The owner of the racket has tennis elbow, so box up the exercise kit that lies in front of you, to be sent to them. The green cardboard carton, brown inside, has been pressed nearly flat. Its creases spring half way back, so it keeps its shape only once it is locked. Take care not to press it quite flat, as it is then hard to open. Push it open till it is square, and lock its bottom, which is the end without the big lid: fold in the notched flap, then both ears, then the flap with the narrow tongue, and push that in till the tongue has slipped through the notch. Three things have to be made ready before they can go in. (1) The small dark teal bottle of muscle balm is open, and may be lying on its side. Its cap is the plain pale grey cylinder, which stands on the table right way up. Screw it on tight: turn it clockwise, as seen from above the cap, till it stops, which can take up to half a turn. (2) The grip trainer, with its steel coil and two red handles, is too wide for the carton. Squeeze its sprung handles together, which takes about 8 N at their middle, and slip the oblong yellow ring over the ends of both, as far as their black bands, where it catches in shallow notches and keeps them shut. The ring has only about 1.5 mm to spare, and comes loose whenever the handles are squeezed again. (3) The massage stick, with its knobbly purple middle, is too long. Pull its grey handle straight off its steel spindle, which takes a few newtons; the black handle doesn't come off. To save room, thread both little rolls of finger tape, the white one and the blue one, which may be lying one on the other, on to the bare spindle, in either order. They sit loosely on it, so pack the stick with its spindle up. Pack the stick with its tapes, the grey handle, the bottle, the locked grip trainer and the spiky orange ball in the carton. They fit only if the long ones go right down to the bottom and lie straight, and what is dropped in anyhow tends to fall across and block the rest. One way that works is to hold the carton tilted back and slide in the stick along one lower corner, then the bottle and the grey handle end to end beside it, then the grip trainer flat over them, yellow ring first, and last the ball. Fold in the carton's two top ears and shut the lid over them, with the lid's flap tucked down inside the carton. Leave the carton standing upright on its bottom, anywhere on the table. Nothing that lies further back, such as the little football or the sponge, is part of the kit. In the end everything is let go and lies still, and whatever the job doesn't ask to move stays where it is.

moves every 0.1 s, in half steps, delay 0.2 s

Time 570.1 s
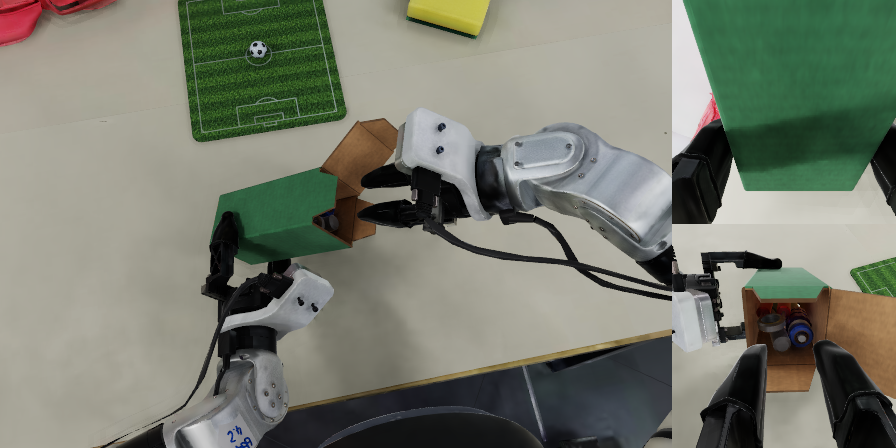C570 R507632304416553507511505599028e576608270 L478655306497517598560579488064e445637237

R523506498498500491500
R521506498497500493500
R523508498498502491500
R523508498498502491500
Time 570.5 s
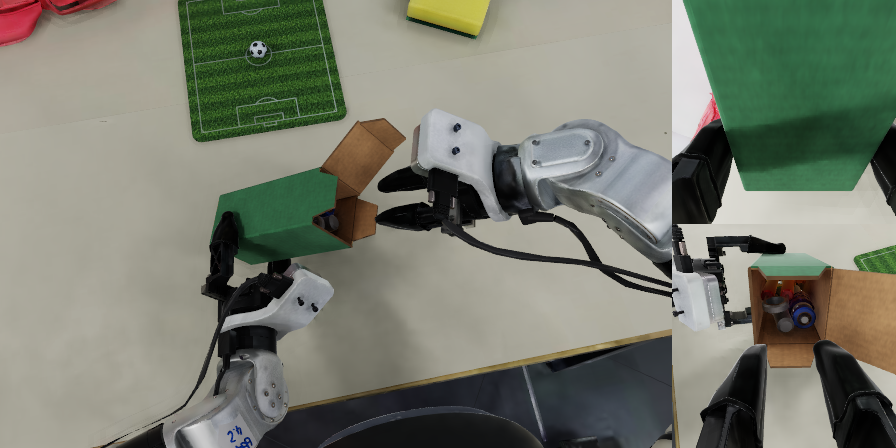C570 R510632303418556505510506599028e577606268 L478655306497517598560579488064e445637237

R518508499497502493500
R512508500
R508506501
R508506501
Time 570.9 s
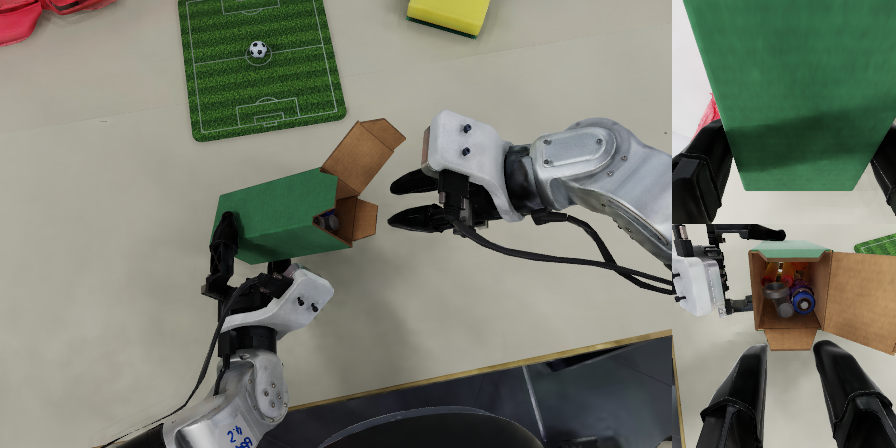C570 R512632302419559505510506599028e578605267 L478655306497517598560579488064e445637237

R506506501
R506506501
R506506501
R506506501
R506506503
R506506503
R506506503
R506506501
R506506501
R504506501
R504506501
R504506501
R504506503
R504506503
R504504501
R504504501
R502504500
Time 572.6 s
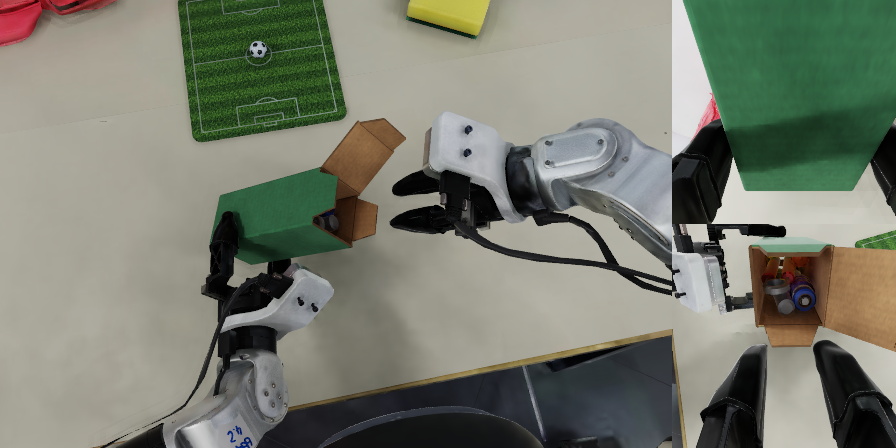C570 R513633302420560505511506599028e578605267 L478655306497517598560579488064e445637237

R504502503
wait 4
R506532499500500500472
R511562498500500500472
R511566498500500500486
R486560501
R467560504
